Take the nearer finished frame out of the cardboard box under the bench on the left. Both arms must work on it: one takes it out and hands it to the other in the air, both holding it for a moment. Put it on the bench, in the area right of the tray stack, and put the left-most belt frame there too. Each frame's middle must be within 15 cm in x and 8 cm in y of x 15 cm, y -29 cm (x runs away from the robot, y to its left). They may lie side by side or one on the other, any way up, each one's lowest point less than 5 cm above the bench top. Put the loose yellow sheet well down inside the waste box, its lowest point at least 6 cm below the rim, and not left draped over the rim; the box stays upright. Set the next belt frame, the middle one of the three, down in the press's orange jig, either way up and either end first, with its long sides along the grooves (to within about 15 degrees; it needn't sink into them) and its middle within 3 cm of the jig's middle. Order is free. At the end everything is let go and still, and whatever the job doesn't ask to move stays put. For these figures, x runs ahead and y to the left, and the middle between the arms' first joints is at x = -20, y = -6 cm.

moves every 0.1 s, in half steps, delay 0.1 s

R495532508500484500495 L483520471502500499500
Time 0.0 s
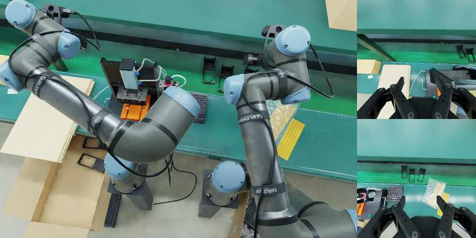C562 R576686403507587549599499487088 L396687425505588548599501487087

R491562517500470500495 L466538443504502500500
R486600527500452500488 L444564405508502498490
R483612531500446500493 L436572391511502498490
R483624531500440500486 L428580378511502498485
R483624531498440501492 L429580379511502498494
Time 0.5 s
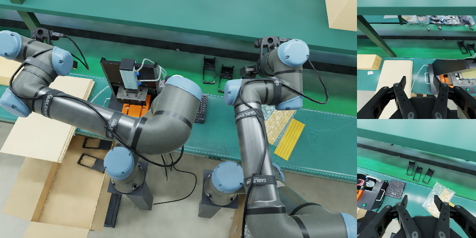C562 R574704407493587549599499517076 L386699408507585552599500486077

R483624531498440501486 L429580379509504499488
R482624532500440500492 L429580379511502498494
R483622531501440502486 L429580379511502498488
R483622531501440502492 L429582379510502497494
R483622533498442501486 L429582379510504497488
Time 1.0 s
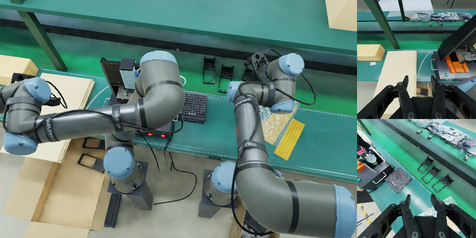C562 R569735415468587538576500565055 L368719377509580559599500484060

R478624538500442500493 L429582379510504497494
R472624551500442500487 L429582379511502498489
R466624564501440502493 L430584381509502499494
R457616584500444500490 L436592384511502498489
R449610595500448500500 L441600388510504497494
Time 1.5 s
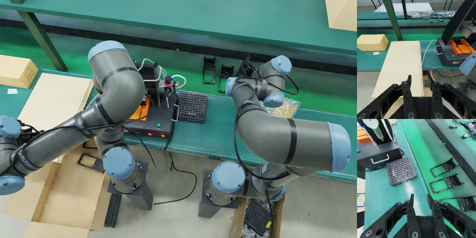C562 R563763428454587519539500592041 L352738350512575565598500482048

R441592609500458500495 L449614398511504498491
R439582617501464502500 L455624408509504499500
R436566624500472500500 L471640424509502499494
R436560624500474500500 L483648436508504498500
R445546600500480500500 L499656454508504498500
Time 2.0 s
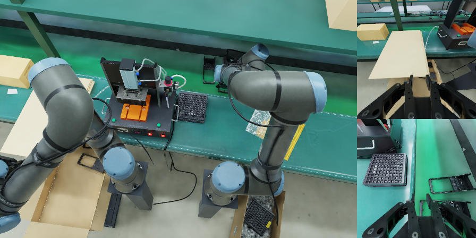C562 R550780451451587507514500599036 L343764332514570570598500480038

R458538578500484500500 L506658466508504498500
R478520538498492501500 L517660481506502499500
R491508517 L520662486505504497500
L522660490505504497500
L522660490506504499500
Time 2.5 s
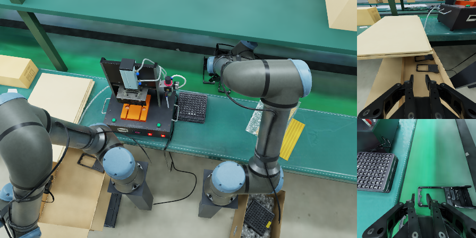C562 R543785464450587502505500600036 L345800325517566573597500477037

L518632492
L518606494504502500500
L510554497
L503524498
hold
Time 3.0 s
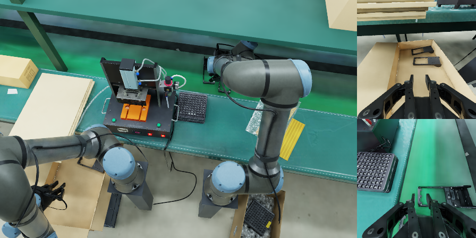C562 R543785464450587502505500600036 L349824324519564575597500475037

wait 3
R493516500
R487530498500502500500
R485542497
R487542498
R492536498
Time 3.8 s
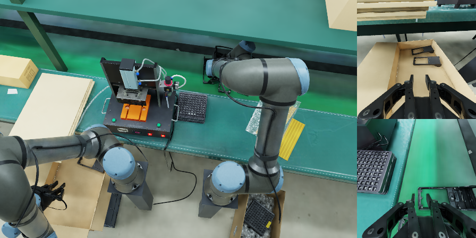C562 R542791464450587503506500600036 L348824324519564575597500475037

R495530499
R499516498
R499508498
R499500498500500500464
R499500498500500500464
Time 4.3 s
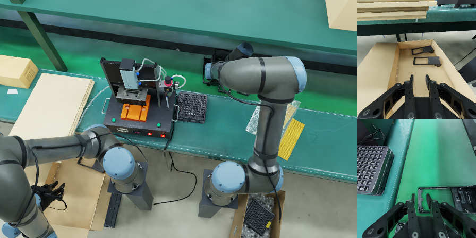C562 R541795464450587503506500600036 L348824324519564575597500475037

R500498500502500499464
R500498500502500499480
R500498500500500500487
R497498499500500500487
R497498499500500500487
